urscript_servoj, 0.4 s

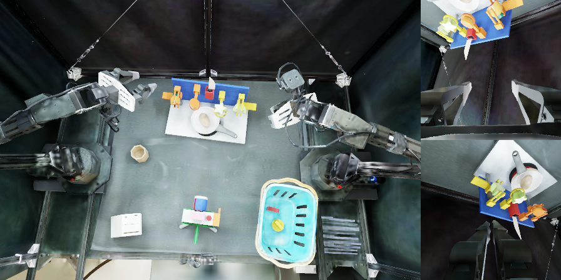R joints -20 -35 29 -19 64 45, 153 -214 287, 46 38 -80, -52 85 10, 0. L joints 25 -34 29 25 44 139, 209 181 342, 58 -57 -58, 61 78 -15, 61. Camera -192 -20 1043, 30 0 -95, 3 -100 1
servoj([-0.3549, -0.6123, 0.5050, -0.3367, 1.1137, 0.7837]) # right
rq_move(255) # right
servoj([0.4400, -0.5899, 0.5087, 0.4301, 0.7749, 2.4287]) # left
rq_move(2) # left

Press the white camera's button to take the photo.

servoj([-0.4929, -0.6036, 0.4949, -0.2989, 1.0929, 0.7209]) # right
rq_move(253) # right
rq_move(0) # left
